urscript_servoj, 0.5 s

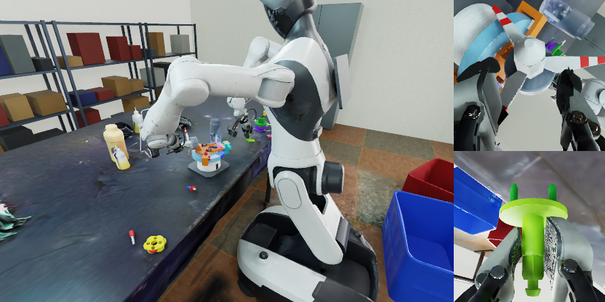R joints 31 -87 -74 -97 41 -9 45, 287 -211 78, -33 -19 -92, 81 -57 -17, 18. L joints -23 -33 60 -84 -96 -8 -45, 442 250 185, 25 -78 -58, 55 -38 75, 46. Camera -279 985 684, 46 -75 -47, -85 -53 0
servoj([0.5397, -1.5140, -1.2904, -1.6989, 0.7140, -0.1649, 0.7913]) # right
rq_move(216) # right
servoj([-0.3997, -0.5837, 1.0461, -1.4644, -1.6822, -0.1350, -0.7873]) # left
rq_move(158) # left

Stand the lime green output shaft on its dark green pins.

servoj([0.4513, -1.6262, -1.2541, -1.5337, 0.8507, -0.0588, 0.9369]) # right
rq_move(255) # right
rq_move(157) # left
